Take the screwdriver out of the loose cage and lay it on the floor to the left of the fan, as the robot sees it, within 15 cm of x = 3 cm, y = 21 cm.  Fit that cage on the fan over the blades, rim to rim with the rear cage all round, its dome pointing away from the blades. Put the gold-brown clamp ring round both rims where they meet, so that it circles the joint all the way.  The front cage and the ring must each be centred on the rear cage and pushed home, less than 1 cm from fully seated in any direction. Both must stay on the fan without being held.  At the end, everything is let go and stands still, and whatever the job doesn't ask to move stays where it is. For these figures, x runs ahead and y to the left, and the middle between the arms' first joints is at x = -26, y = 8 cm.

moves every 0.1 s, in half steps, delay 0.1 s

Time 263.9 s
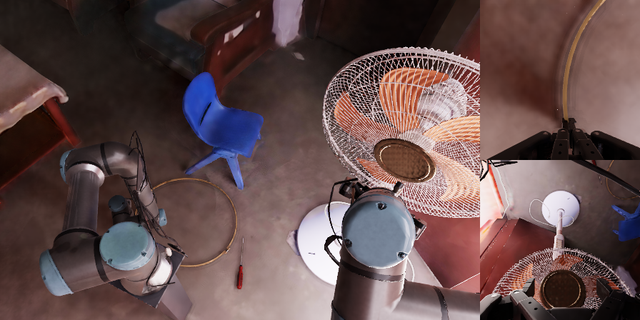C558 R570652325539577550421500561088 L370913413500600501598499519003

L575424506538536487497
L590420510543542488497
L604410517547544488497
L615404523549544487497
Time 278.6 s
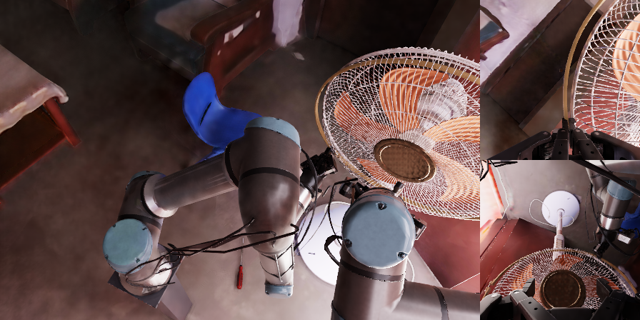C558 R570652325539577550421500561088 L571715400560497580558433454003

L504500505
L504500505
L505500507
L505500507
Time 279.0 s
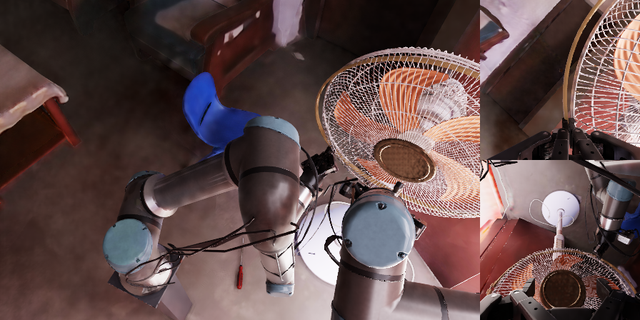C558 R570652325539577550421500561088 L571715401560497580558433454003

L505500507
L504500505
L503500503
hold
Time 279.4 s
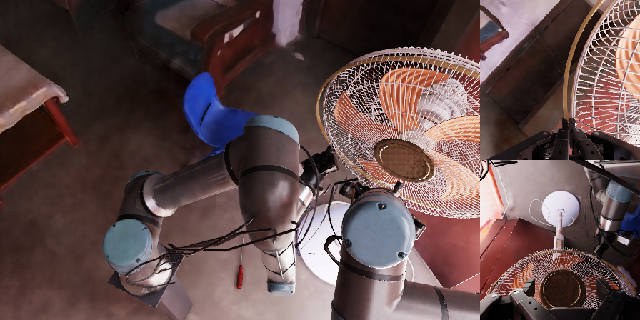C558 R570652325539577550421500561088 L572715402560497580558433454003

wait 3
L501498502
L502498504
L503498503
L504498505
L504498505
L500500500
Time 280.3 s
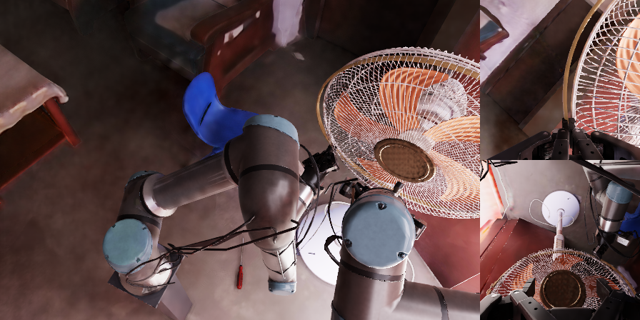C558 R570652325539577550421500561088 L572715402560497580558433454003

L500500500
L497500499
L495500498
L495500498
L495500498500500500514
L497500499500500500506
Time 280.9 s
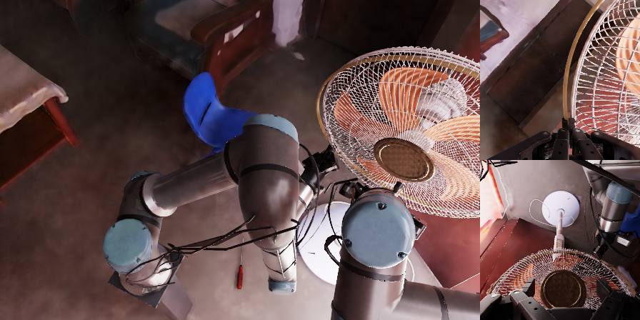C558 R570652325539577550421500561088 L572715403560497580558433454003

L497500499500500500506
L497500499500500500506
hold
hold
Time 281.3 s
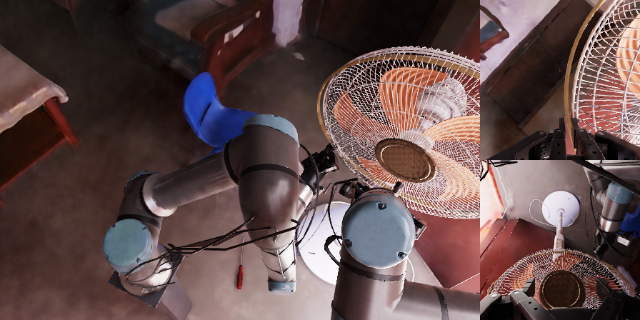C558 R570652325539577550421500561088 L572715403560497580559433454010

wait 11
L494500492
L487500482
L479500472
L481500476
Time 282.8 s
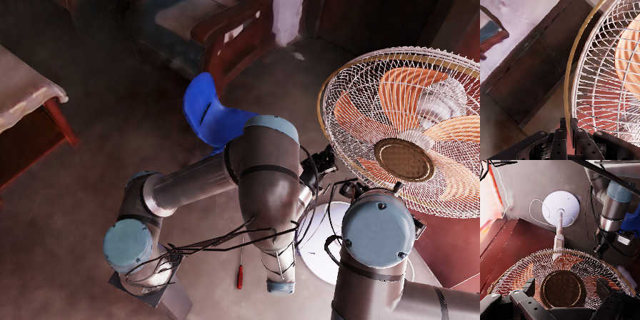C558 R570652325539577550421500561088 L571715402560497580558433454009

L474498476
L469496479
L464494479
L462494479
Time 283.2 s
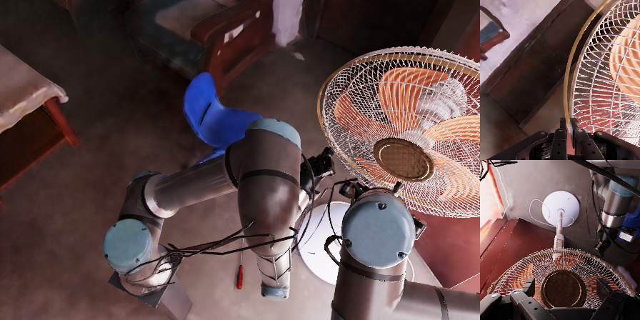C558 R570652325539577550421500561088 L568715398560497580558433454009

L466494482
L468494486
L467492490
L469492494
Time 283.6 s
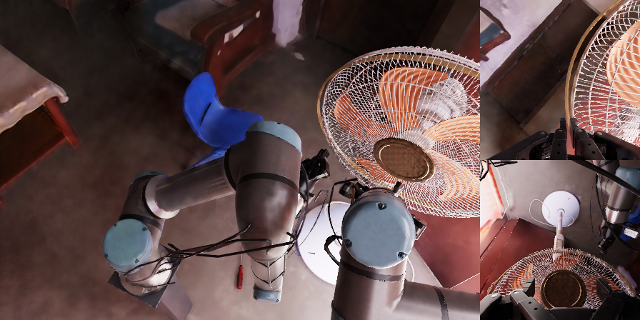C558 R570652325539577550421500561088 L564714396560497580558433454009

L470492496
L472492497
L474492496
L477494497
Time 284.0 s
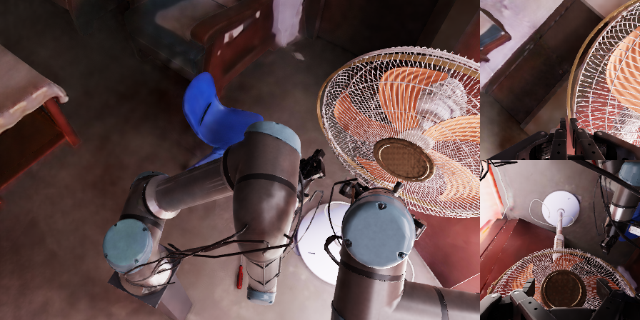C558 R570652325539577550421500561088 L561713396560497580558433454009

L479494498
L481496497
L484496498
L484496498
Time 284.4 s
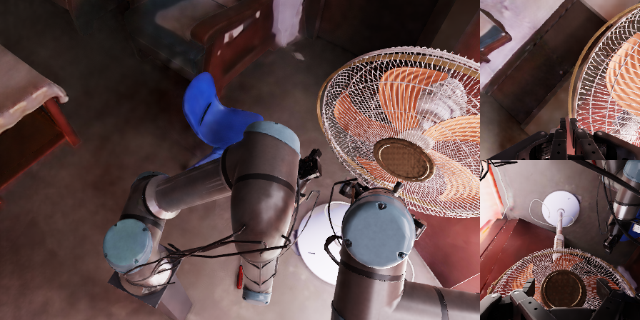C558 R570652325539577550421500561088 L558712395560497580558433454009

L486496498
L487496499
L488496499
L488498499
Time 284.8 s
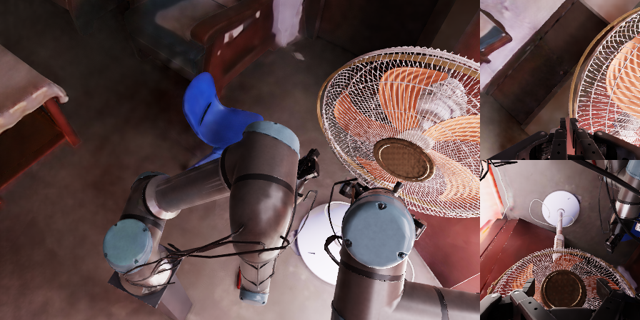C558 R570652325539577550421500561088 L557712395560497580558433454009

L491498500
L491498500
L491498500
L491498500
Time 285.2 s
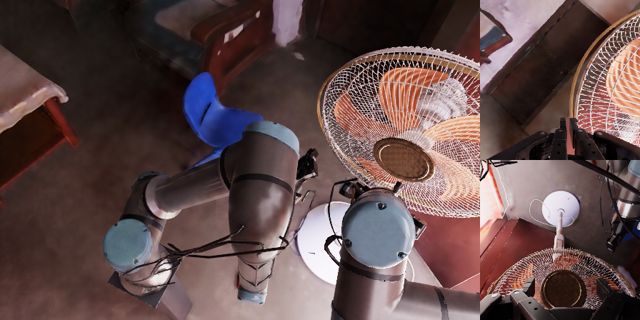C558 R570652325539577550421500561088 L556711395560497580558433454009

L491498500
L491498500
L491498500
L491498500
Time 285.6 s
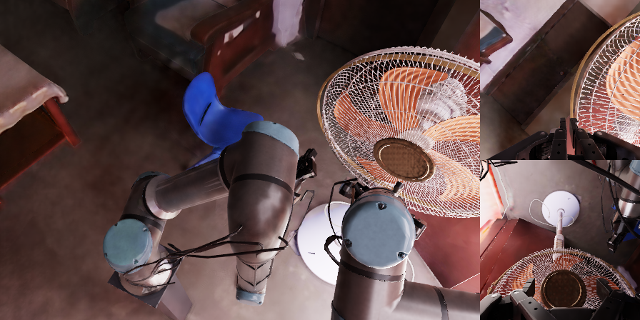C558 R570652325539577550421500561088 L555711395560497580558433454009

L491498500
L493498499
L495498498
hold
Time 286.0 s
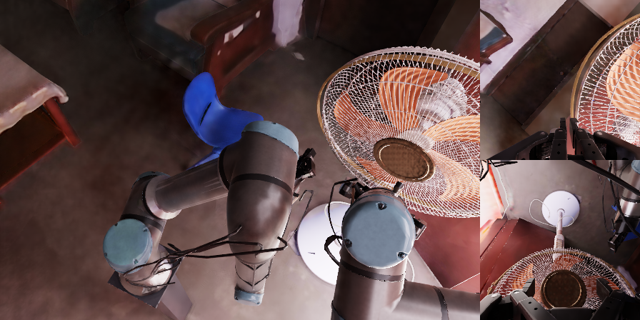C558 R570652325539577550421500561088 L554711395560497580558433454009

hold
hold
hold
hold
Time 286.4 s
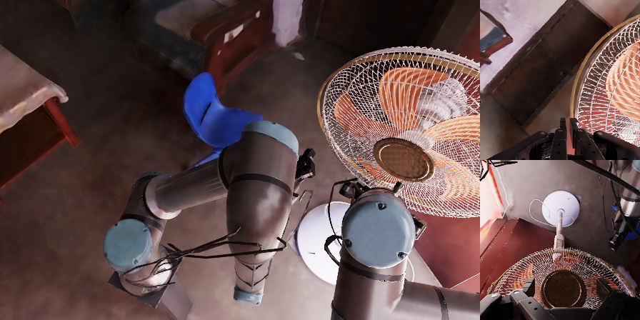C558 R570652325539577550421500561088 L554711395560497580558433454009

hold
hold
hold
hold
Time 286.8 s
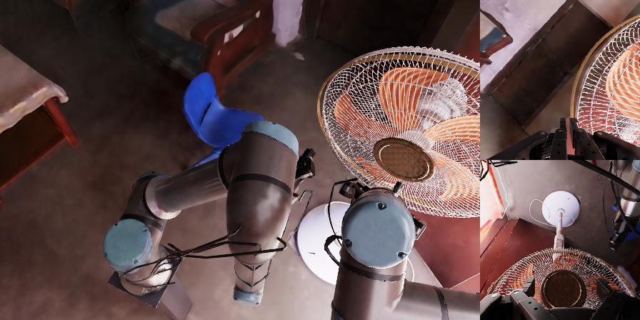C558 R570652325539577550421500561088 L553711395560497580558433454009

hold
hold
hold
hold
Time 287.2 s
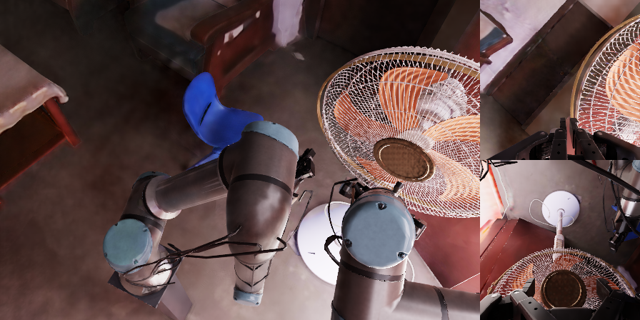C558 R570652325539577550421500561088 L553711395560497580558433454009

done
